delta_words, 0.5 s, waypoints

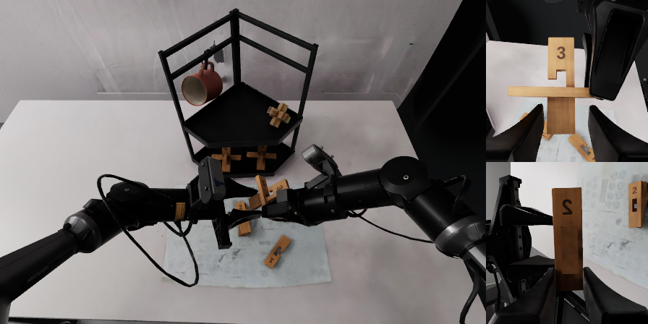R 52 473 213, -78 62 12, 63 77 13, 24. L 15 486 238, 92 36 18, 18 2 -98, 40. Camera 715, -1 82 57, 100 1 0

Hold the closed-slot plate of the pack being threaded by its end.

R tipaway 0 close 12 L left 18 down 5 near 2 tipnear 1 ccw 3 tipleft 1 open 1
